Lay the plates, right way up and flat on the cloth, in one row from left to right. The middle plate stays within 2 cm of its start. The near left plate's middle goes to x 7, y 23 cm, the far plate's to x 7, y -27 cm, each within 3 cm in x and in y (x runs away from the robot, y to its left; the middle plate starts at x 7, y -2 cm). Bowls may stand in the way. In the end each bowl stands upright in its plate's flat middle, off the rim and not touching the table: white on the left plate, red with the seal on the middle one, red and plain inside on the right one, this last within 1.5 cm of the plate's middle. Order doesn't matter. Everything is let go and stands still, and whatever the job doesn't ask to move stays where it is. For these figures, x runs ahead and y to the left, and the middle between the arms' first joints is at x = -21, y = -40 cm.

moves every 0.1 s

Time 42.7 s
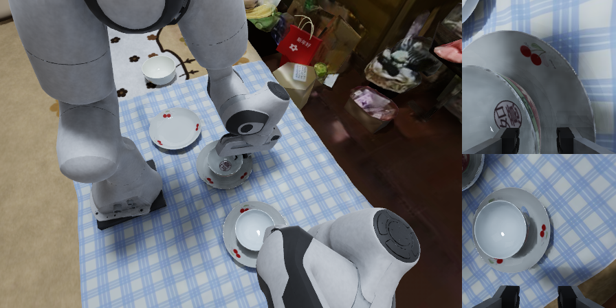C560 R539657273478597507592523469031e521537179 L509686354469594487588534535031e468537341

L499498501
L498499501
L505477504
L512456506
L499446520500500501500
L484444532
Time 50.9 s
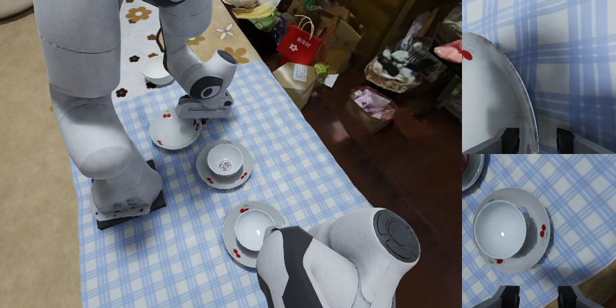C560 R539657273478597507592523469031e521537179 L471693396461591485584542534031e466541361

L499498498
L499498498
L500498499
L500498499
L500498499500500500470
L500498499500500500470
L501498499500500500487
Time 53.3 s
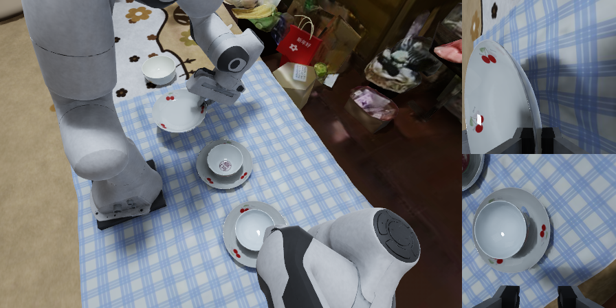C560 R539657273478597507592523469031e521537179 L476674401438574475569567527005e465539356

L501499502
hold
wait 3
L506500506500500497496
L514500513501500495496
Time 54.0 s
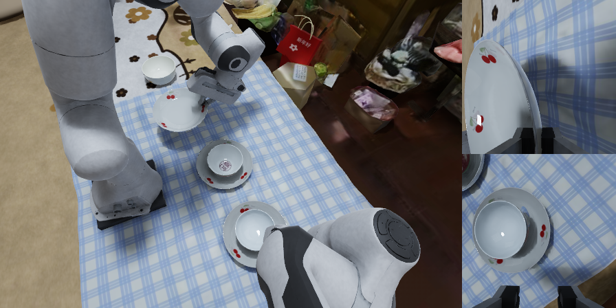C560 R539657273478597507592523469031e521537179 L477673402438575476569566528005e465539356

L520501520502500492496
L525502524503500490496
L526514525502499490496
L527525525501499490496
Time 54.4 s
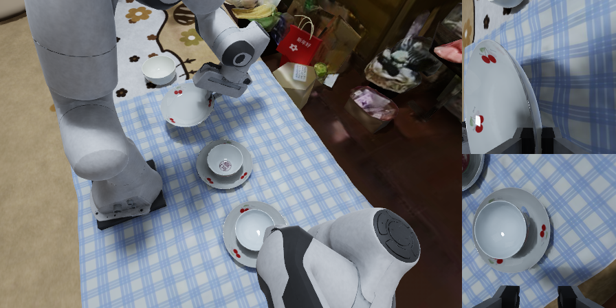C560 R539657273478597507592523469031e521537179 L482672407442579481573561530005e465539356

L526533524499499491496
L522532519498499493496
L518533514498498491496
L516530509499498489496
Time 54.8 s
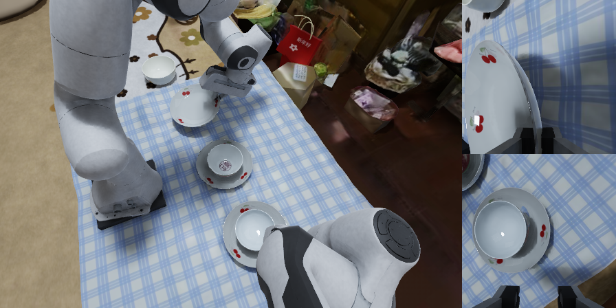C560 R539657273478597507592523469031e521537179 L488681414446582483576556531005e472545361

L514526505499498488496
L511521503499498488496
L510516502499498489496
L509513501499498490496
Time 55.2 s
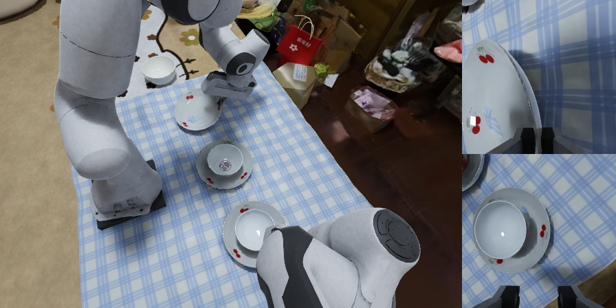C560 R539657273478597507592523469031e521537179 L490687416451586485580551532004e475548363

L508512500499498490497
L508513500499498490497
L508515499499498490497
L507515499499498490497
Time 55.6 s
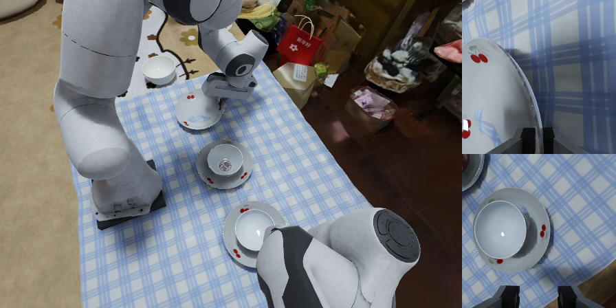C560 R539657273478597507592523469031e521537179 L491689417454587486581548533004e475549364

L506512498498498491497
L505509497498498492497
L504507497498498493496
L504507497498498493496
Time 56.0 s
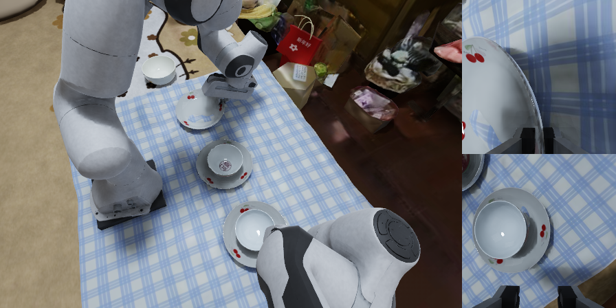C560 R539657273478597507592523469031e521537179 L491690417455588486582547533005e475550365

L504507497498498493496
L504507497498498493496
L504507497499498494496
L503505496500498496496
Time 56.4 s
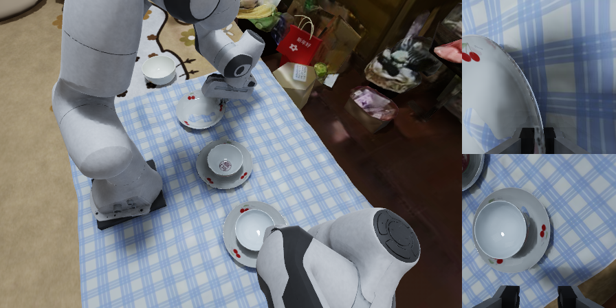C560 R539657273478597507592523469031e521537179 L492691418459590485584544533006e474550366

L502503496
L502502495
L501501496
L500500497
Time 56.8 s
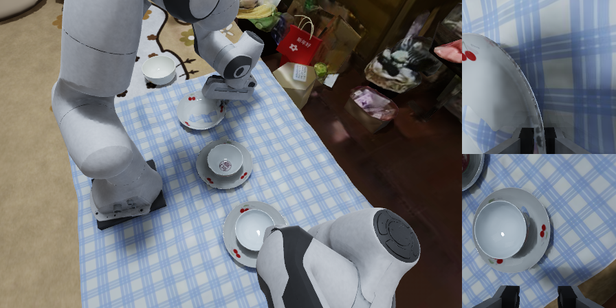C560 R539657273478597507592523469031e521537179 L492692417461591484584542533007e474550366

hold
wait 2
L499496499500500500524
L499493499500500500524
L507473503500500501522
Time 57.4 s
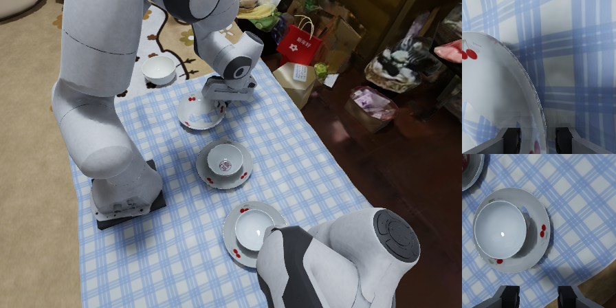C560 R539657273478597507592523469031e521537179 L492692416461591484584542534029e474550366

L516453507
L501440521501500499500
L482434534502500498500
L465446541502501497500
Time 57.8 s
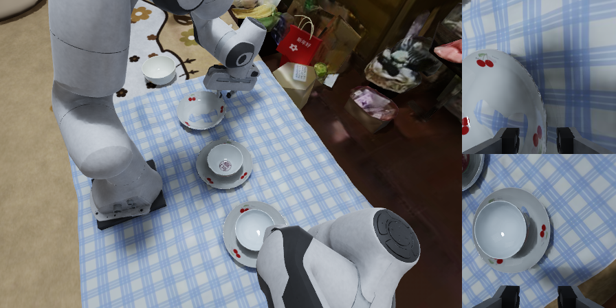C560 R539657273478597507592523469031e521537179 L494681421464592484585539536031e469545363

L455461541502502497500
L452477536501503498500
L454487533502503498500
L458491532502504498500
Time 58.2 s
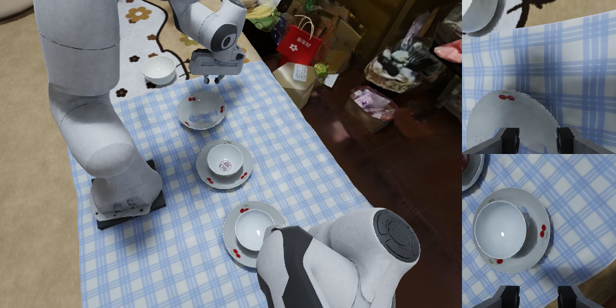C560 R539657273478597507592523469031e521537179 L483675431469594485586534537031e463541364

L460491532503504498500
L460491533503504498500
L460491534503504497500
L460492535502504497500
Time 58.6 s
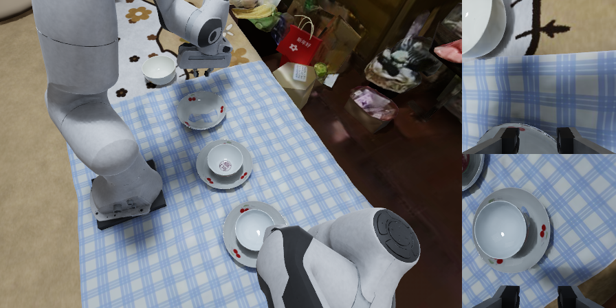C560 R539657273478597507592523469031e521537179 L472675441474596488588528538031e459541368

L460493535502504497500
L460494536501503498500
L460495537501502498500
L462496539501502498500
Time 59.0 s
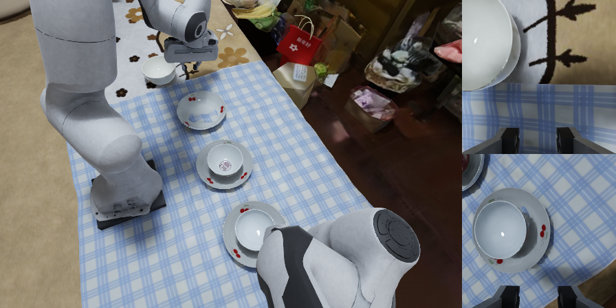C560 R539657273478597507592523469031e521537179 L460674449478597491589524538031e454542371

L469497535
L473500533
L477502530500503500500
L480502528
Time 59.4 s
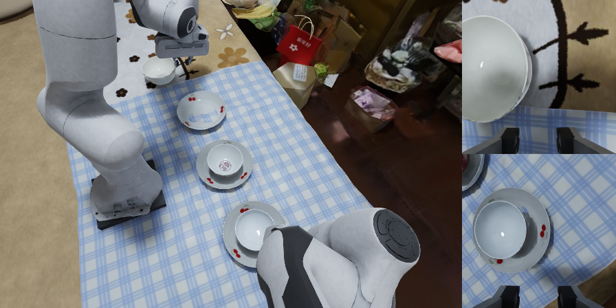C560 R539657273478597507592523469030e521537179 L453674455480598492590522538031e452543375

L482502526
L484501524499502500500
L486500521
L488500520
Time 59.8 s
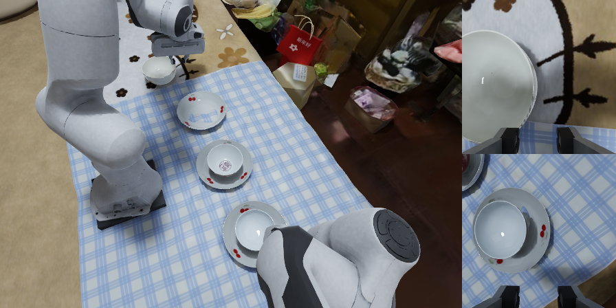C560 R539657273478597507592523469030e521537179 L448675459481598492590521538031e452545377

L489499518
L490499517
L490499517500503500500
L491499516
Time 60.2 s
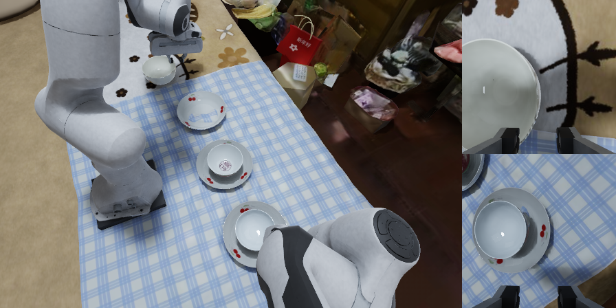C560 R539657273478597507592523469030e521537179 L446676461481598492590521538031e452546379

L493498514
L495498512
L497497511
L498497511
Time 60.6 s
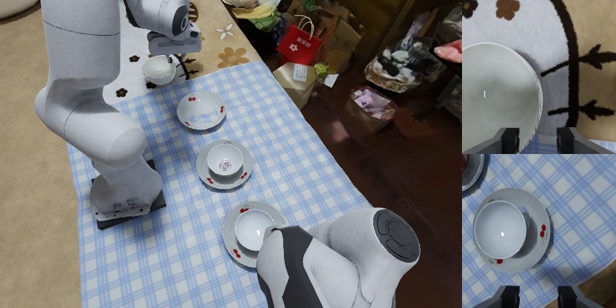C560 R539657273478597507592523469030e521537179 L445676462481598493590520538031e451546379

L498497511
L497498509
L498499505
L499499502
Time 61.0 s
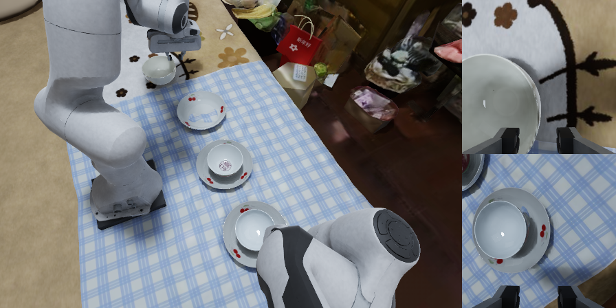C560 R539657273478597507592523469030e521537179 L445676465481598493591520536031e451547380

L500499500
hold
hold
hold
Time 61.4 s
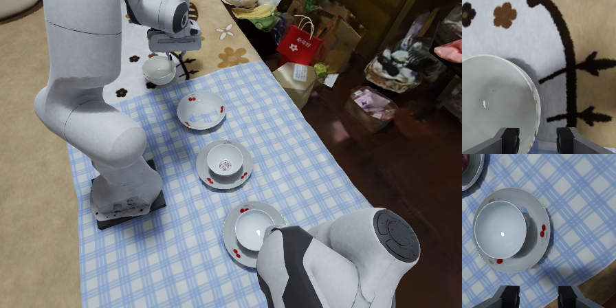C560 R539657273478597507592523469030e521537179 L445676465481598492591521536031e452547381

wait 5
L497508499
L495515500
L494521501
L495523502
L496522504
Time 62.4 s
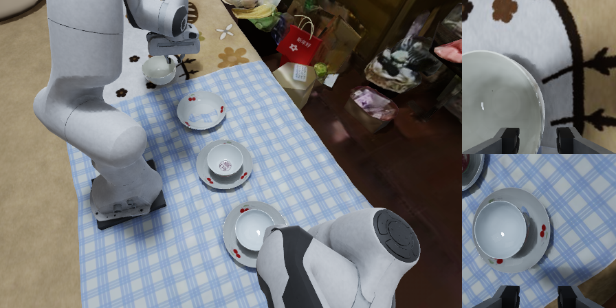C560 R539657273478597507592523469030e521537179 L443679464480598491591522536031e452549382

L497519505
L498516506
L499513507
L499512507
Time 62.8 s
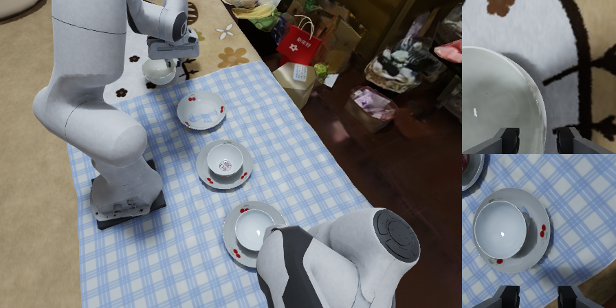C560 R539657273478597507592523469030e521537179 L442684464480598491591522536031e452552385

L499512506
L499510506
L500508505
L501506505
